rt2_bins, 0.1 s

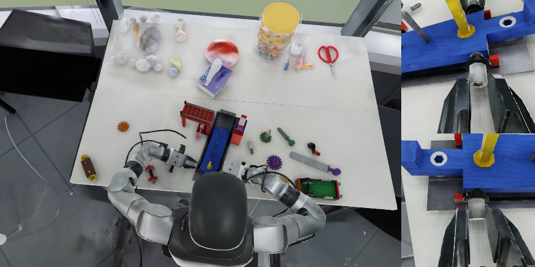R 214 -36 24, 18 68 -71, 97 -24 1, 15. L 240 72 23, -7 -88 -48, -93 23 -29, 15. Camera -41 37 993, 39 2 -92, 9 -100 2

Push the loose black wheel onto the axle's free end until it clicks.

0 128 128 129 128 128 128 251 128 128 128 128 128 128 255
